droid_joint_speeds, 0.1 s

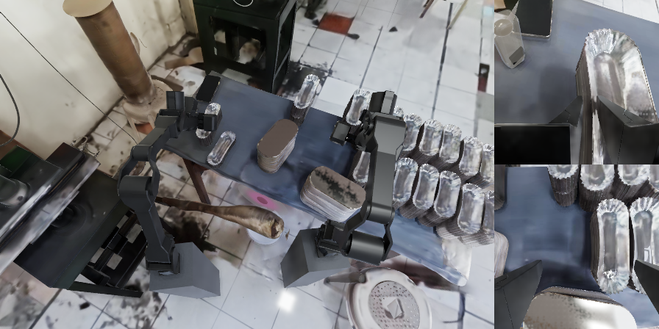R joints -22 69 75 -69 4 10, 246 -375 238, 39 -24 -89, -54 -84 -1, 85. L joints -10 113 81 -15 16 2, 507 125 121, 61 -39 -69, -38 -91 17, 10. Camera -153 -2 915, 48 -3 -87, -10 -99 -2

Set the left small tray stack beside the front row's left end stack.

[0.00, 0.00, 0.00, 0.00, 0.00, 0.00, 0.00, -0.52, -0.19, 0.21, -0.35, -0.29, -0.29, 0.96]
